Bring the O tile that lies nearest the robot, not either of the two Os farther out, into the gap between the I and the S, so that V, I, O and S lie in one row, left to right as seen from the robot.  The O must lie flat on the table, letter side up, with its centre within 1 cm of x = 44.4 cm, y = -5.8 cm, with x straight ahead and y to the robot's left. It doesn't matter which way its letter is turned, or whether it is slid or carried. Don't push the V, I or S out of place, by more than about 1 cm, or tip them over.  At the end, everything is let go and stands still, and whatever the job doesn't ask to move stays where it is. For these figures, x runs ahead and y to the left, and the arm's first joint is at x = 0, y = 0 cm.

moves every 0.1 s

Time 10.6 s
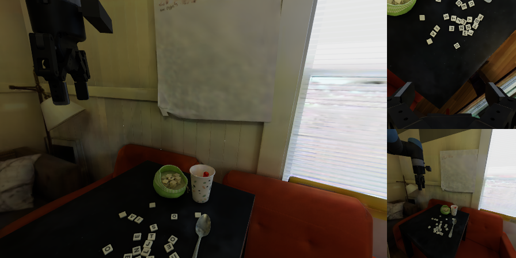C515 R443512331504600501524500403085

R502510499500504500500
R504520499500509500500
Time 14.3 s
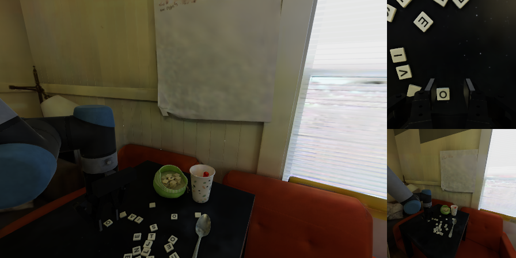C515 R446593341500600500443500418034

R492500519500496500500
R495500514
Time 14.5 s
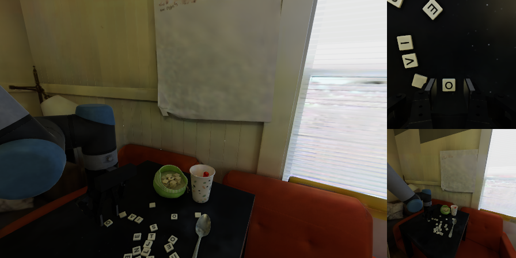C515 R444593344500600500445500417034

R498500506
R499500503
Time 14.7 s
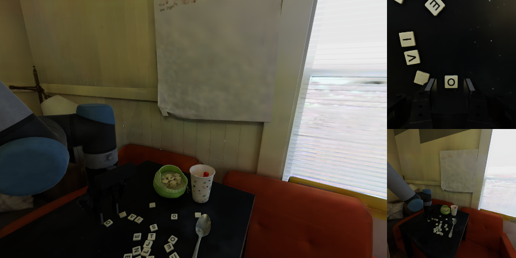C515 R444593345500600500444500417034

hold
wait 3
R499504501
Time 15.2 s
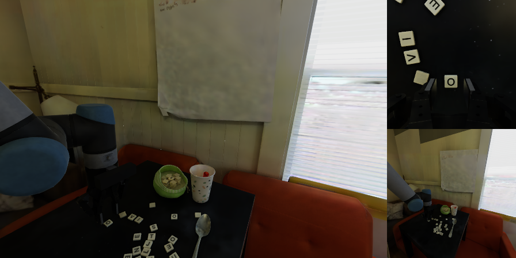C515 R444593346500600500444500417034

R499508501
R499508500
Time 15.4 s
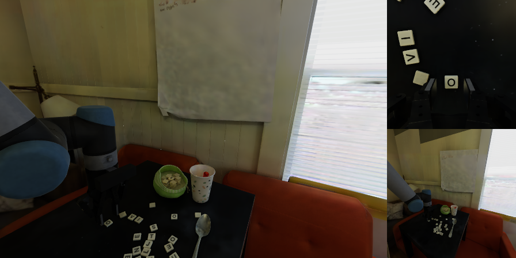C515 R444594346500600500444500417034

R499507500500499500490
R499507500500499500490
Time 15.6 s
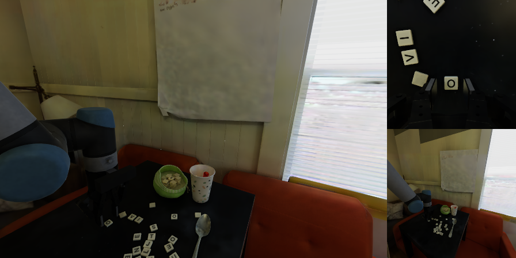C515 R444595346500600500445500417029

R499508500500499500491
R499507499
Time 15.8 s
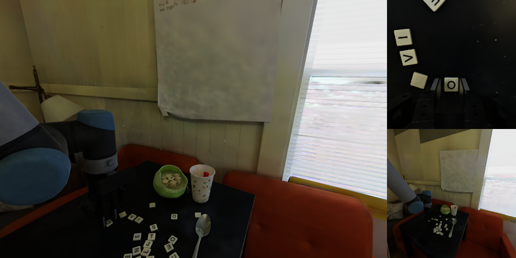C515 R444597346500600500445500416025

R499505499
R499503499
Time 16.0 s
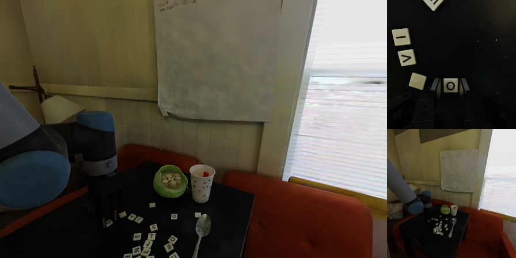C515 R443598346500600500445500416025

hold
R500500500500500500475
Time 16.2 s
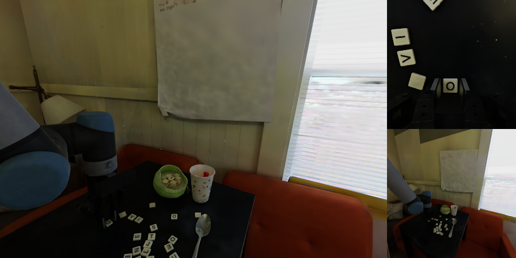C515 R443598346500600500445500416024

R500498500500500500475
R500497500500500500477
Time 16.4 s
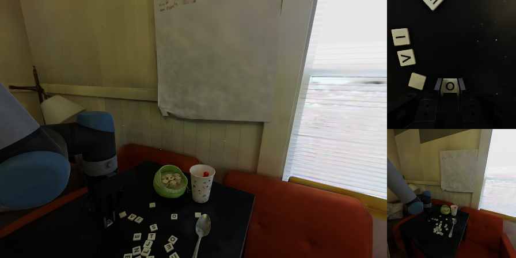C515 R443597346500600500445500416017

R500495500500500500483
R500493500500500500483
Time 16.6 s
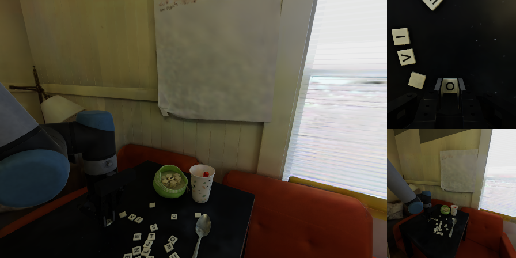C515 R443597345500600500445500416017

R500490500500500500483
R501487501
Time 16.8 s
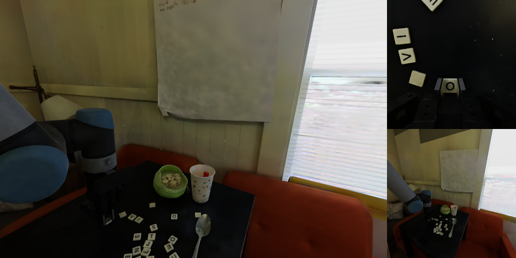C515 R443595345500600500445500416017

R501486501
R501490501
